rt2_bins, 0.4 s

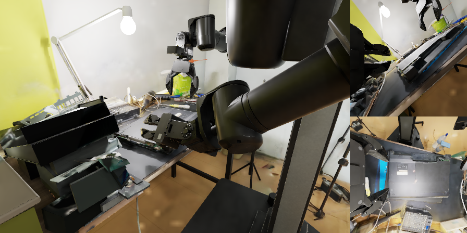R 314 -19 102, -2 20 -98, 99 13 0, 92. L 242 296 98, 93 -29 -25, -3 61 -79, 15. Camera -164 714 361, 53 -76 -37, -82 -57 0

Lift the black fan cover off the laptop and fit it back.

0 127 128 127 128 128 128 0 127 128 116 130 127 127 214
